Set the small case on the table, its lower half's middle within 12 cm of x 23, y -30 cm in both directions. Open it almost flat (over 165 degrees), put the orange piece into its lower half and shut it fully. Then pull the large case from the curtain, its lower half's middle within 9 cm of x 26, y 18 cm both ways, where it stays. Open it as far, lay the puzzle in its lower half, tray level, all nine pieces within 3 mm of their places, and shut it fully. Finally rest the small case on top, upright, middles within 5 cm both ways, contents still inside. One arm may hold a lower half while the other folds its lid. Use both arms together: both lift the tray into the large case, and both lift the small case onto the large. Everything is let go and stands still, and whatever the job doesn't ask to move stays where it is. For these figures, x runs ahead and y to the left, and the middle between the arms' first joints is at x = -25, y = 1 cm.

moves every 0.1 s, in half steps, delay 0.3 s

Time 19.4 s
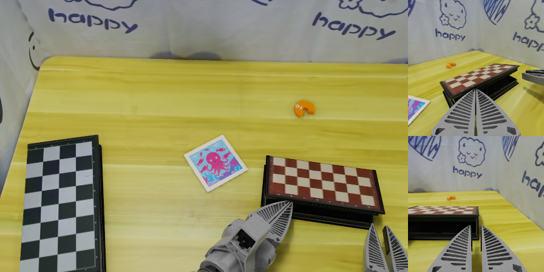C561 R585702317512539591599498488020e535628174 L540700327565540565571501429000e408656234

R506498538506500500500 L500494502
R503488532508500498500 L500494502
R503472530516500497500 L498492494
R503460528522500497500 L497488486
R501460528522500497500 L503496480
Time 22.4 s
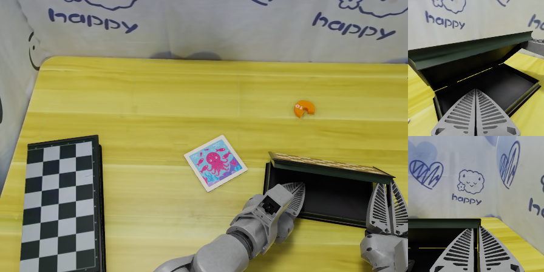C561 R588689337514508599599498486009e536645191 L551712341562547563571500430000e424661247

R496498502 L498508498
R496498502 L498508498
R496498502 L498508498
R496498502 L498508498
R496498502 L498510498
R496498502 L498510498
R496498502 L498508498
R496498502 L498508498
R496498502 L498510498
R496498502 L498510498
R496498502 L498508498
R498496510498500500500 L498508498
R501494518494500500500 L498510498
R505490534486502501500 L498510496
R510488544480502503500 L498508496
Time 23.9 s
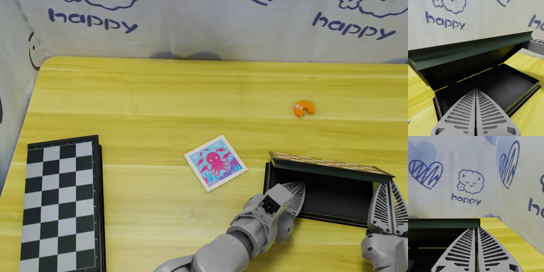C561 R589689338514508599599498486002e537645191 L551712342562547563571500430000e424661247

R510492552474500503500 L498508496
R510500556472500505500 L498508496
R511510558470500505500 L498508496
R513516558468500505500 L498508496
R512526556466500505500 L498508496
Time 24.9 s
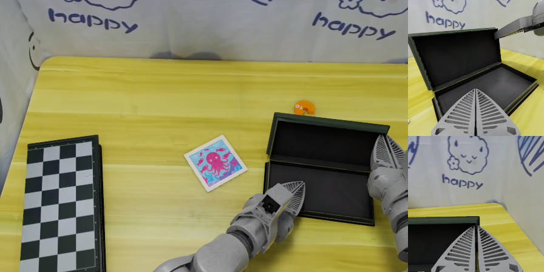C561 R593690363513547587599499486002e550654206 L551712342562547563571500430000e424661247

R505542516476500505500 L498508498
R500534510482500505500 L498508498
R500536506482500505500 L496508498
R500536504482500503500 L496508498
R498532500484500503500 L498508498
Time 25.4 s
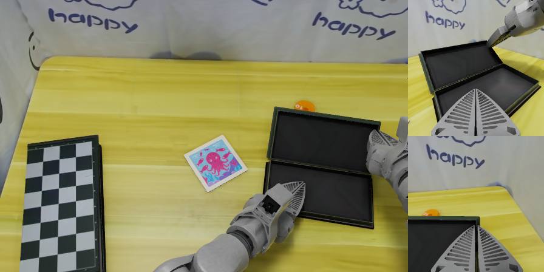C561 R595701371511567573599499486002e558660230 L551712342562547563571500430000e424661247

R498528498486500503500 L498508498
R498524496488500503500 L496508498
R498522494490500502500e519496521 L496508498
R498520494490500502500e521496517 L498508498
R498520494490500500500 L498508498
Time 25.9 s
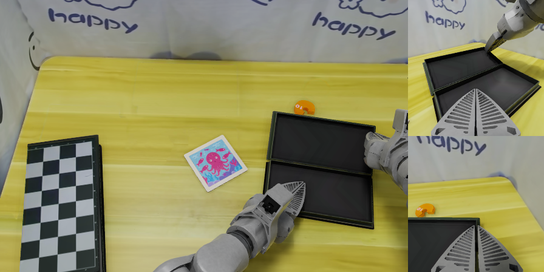C561 R595707373510575565599499486002e560660241 L551712342562547563571500430000e424661247

R498516494492500500500 L496508498
R496514494494500502500 L496508498
R496516492494500502500 L496508498
R496514492e514496503 L496508498
R496510492e514496499 L496508498
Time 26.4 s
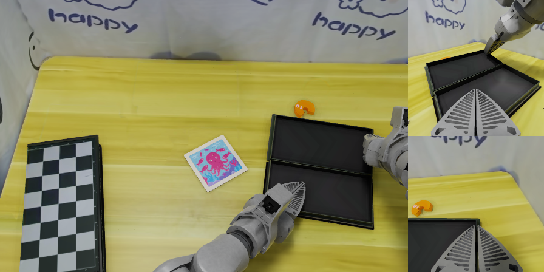C561 R595710374510578561599499485002e562660245 L551712342562547563571500430000e424661247

R496508494 L496508498
R496508494 L496508498
R496508494 L496508498
R496508494 L496508498
R496508492 L496508498
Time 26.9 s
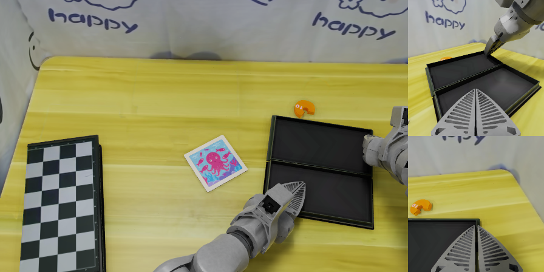C561 R595711374509579560599499485002e564659246 L551712342562547563571500430000e424661247

R496508494 L496508498
R496508494498498502508 L496508498
R496508494498498500508 L496508498
R496506494498500500507 L496508498
L496508498
L496508498
R502496502 L498508498
L498508498
R502498502500500500511 L498508498
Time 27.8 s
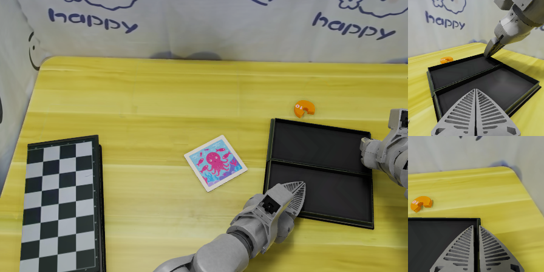C561 R594712372509580559599500486009e564659245 L551712342562547563571500430000e424661247

R502498500500500500511 L498508498
R502498500500500500506 L498508498
L498508498
L498508498
L498508498
R498494500 L498508498
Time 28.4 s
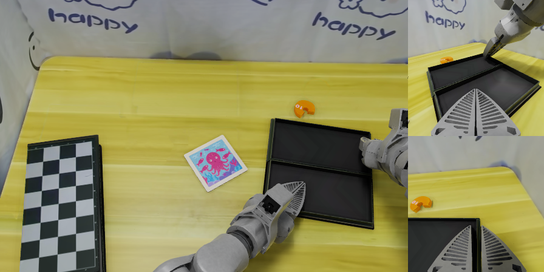C561 R595712372509580559599500486018e564659245 L551712342562547563571500430000e424661247

R498488498 L498508498
R498484496 L498508498
R500484494498502500500e534492499 L498508498
R494474496498502500505e546486500 L498508498
R494466498498502498505 L498508498
R479472517502498496514 L498508498
R463484532506496498512 L498508498
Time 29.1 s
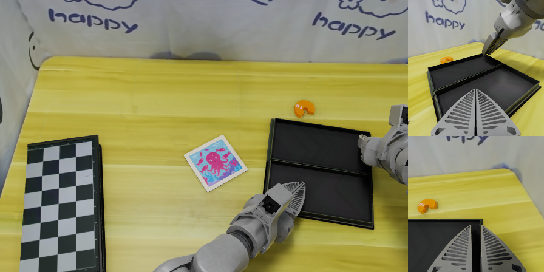C561 R592708372507581559599501486019e567658246 L551712342562547563571500430000e424661247

R450492542508494500517e514494501 L498508498
R454494544508496498512e522492501 L498508498
R458496544508496498517 L498508498
R456496546508494498512 L498508498
R456496546508494498516 L498508498
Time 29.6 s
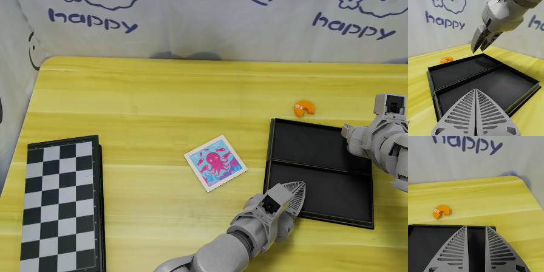C561 R583704377506579561599501489039e572657247 L551712342562547563571500430000e424661247

R456496546510496498512e509494514 L498508498
R456496544508496500517e511494514 L498508498
R468496537506496500512 L498508498
R475496531506498498507 L498508498
R479498525506498498512 L498508498
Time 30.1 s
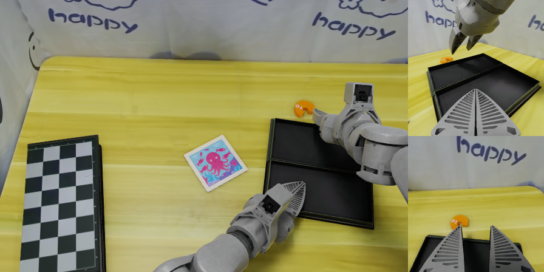C561 R570703388504574567600500494063e573656250 L551712342562547563571500430000e424661247

R481498521504498500511 L498508498
R485498519502498500507 L498508498
R487500517 L498508498
R489500513504500498500 L498508498
R492500510e504498500 L498508498
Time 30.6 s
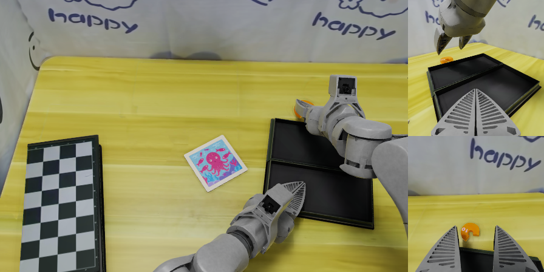C561 R563703394502572569600500497081e573656253 L551712342562547563571500430000e424661247

R494502508e506498502 L498508498
R496502506 L498508498
R492500508502498500500 L498508498
R490502506 L498508498
R496502504 L498508498
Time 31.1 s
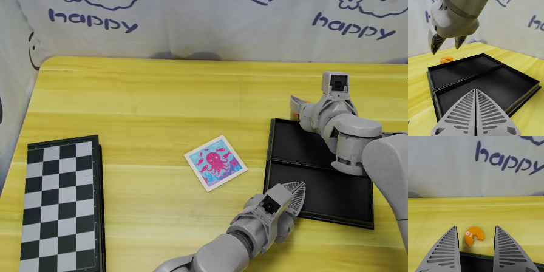C561 R561702397502571571600499498081e573655254 L551712342562547563571500430000e424661247

R502500504 L498508498
R504502502 L498508498
R504502502 L498508498
R502502500 L498508498
L498508498
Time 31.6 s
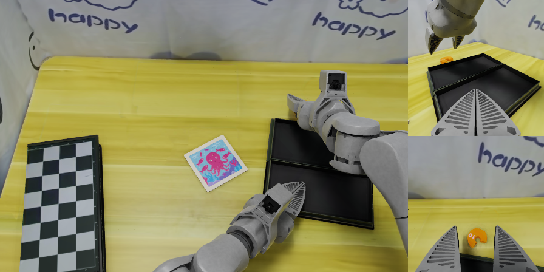C561 R559702398501570571600500499081e573655255 L551712342562547563571500430000e424661247

L498508498
L498508498
L498508498
R500512500 L498508498
R502520500 L498508498
R502538500 L498508498
R504552500 L498508498
R504548498498500500495 L498508498
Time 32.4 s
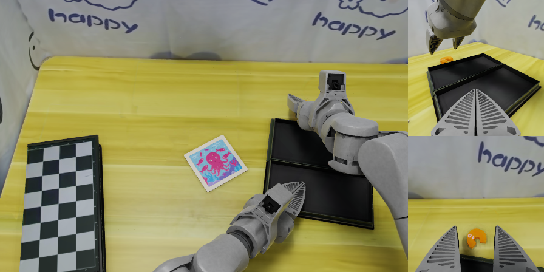C561 R559703398501570572600499499081e573655255 L551712342562547563571500430000e424661247

R504536496498500500495 L498508498
R502522498500500500492 L498508498
R502516498500500500492 L498508498
R502508496500500500492 L498508498
R502506496500500500492 L498508498
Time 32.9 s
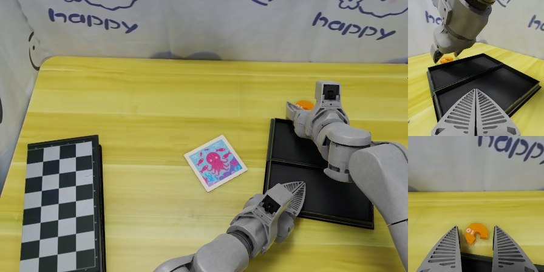C561 R559712399501570571600500499075e573656253 L551712342562547563571500430000e424661247

R500504498500500500492 L498508498
R500502498498500500492 L498508498
R500502496498500500492 L498508498
R498502496498500500492 L498508498
R500502498500500500492 L498508498
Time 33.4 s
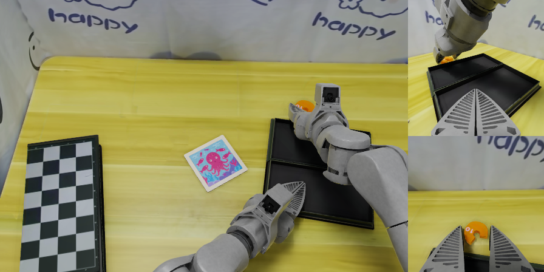C561 R560713399501570572600500499059e573656253 L551712342562547563571500430000e424661247

R500502498500500500492 L498508498
R500502498500500500492 L498508498
R500502498500500500495 L498508498
R500502498498500500495 L498508498
R500492498498500500506 L498508498
